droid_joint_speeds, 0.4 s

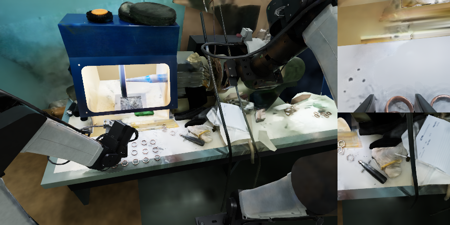R joints -12 77 99 -84 -7 -11, 277 -288 323, 48 2 -88, 1 -100 -1, 98. L joints -38 98 34 10 -34 -27, 327 112 22, 72 14 -68, 6 -99 -14, 32. Camera -84 -3 569, 72 -17 -68, -16 -98 8

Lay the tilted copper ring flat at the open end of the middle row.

[0.00, 0.00, 0.00, 0.00, 0.00, 0.00, 0.00, 0.00, 0.01, 0.01, -0.01, 0.01, 0.02, 0.67]
